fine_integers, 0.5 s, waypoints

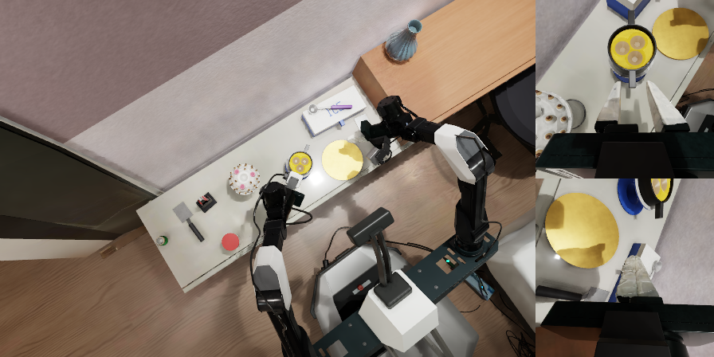R 445 -218 129, 38 62 -68, 70 29 65, 0. L 446 29 119, 36 -61 -70, -86 -51 0, 37. Camera 350 197 1418, 12 -8 -99, -59 -81 0
44529,-21761,12897,13843,24960,12381,0,44631,2897,11890,22516,-12835,9349,3697

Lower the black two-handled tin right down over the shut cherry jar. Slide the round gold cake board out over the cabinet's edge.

48290,-20090,7678,10941,26805,11494,0,44632,2899,11894,22530,-12831,9397,3571
